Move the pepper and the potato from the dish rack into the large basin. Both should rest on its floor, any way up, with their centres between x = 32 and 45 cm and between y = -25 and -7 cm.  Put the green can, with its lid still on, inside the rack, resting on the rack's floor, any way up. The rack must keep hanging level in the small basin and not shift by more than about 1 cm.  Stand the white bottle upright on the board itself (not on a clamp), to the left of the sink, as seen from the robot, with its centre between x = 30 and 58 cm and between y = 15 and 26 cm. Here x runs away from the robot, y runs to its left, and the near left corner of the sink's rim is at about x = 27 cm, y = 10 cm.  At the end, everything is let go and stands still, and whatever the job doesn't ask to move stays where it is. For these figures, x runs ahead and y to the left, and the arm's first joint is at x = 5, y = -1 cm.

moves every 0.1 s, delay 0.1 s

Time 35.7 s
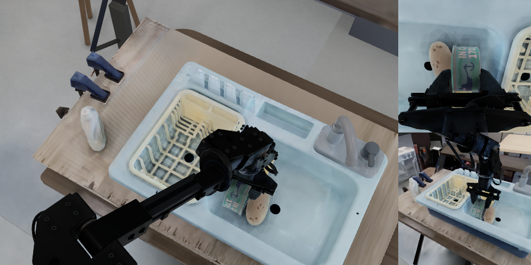C563 R515689324499600502410498543035

R499501499499500500504
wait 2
R499482501500499500500
R497464503
R497451505
R499440507503499496500
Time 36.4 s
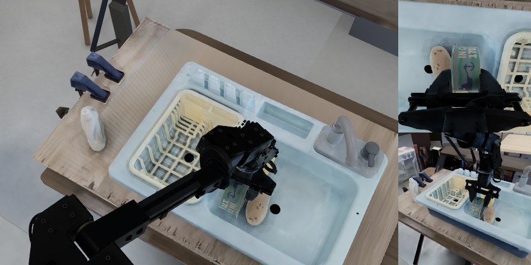C563 R514683322495600498409496542035

R487451511503500496500
R474464517503502498500
R460483524502502499500
R453497528503503498500
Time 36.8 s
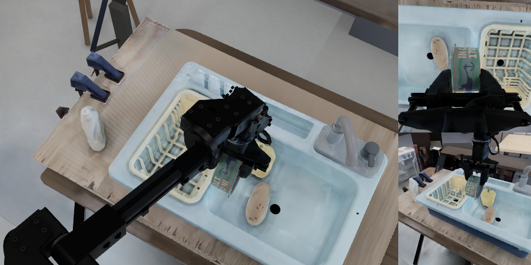C563 R509668326497600499411498546035

R455516526502501499500
R460530523500500500500
R473538514
R482542509
